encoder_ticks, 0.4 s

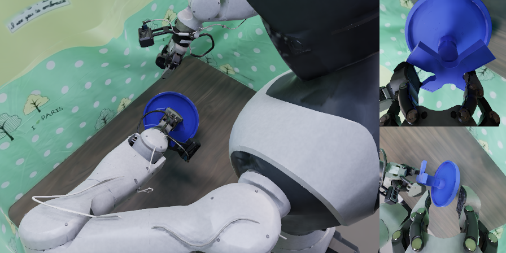R joints 6 -44 8 -100 8 7 65, 463 -74 326, 22 50 -84, 75 -64 -19, 49. L joints -4 -46 29 -114 130 -12 -7, 389 4 192, 37 -70 -61, 17 70 -70, 82. Camera -23 390 1015, 35 -43 -83, -77 -63 0
2117,1548,2139,908,2143,2124,2792,49,2000,1524,2383,747,3522,1912,1970,82

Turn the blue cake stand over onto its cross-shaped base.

2118,1546,2142,908,2145,2124,2793,50,2135,1618,2327,726,3498,2067,1815,42
